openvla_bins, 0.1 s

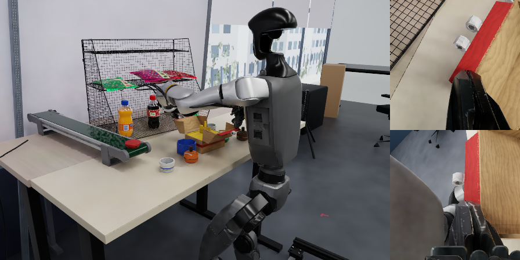R 155 -14 1102, -27 73 -63, -57 40 71, 0. L -77 -52 1225, 21 46 86, 96 10 -28, 0. Camera 443, 1 -95 -32

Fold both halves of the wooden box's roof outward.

128 128 128 128 128 128 0 129 128 128 128 128 128 0
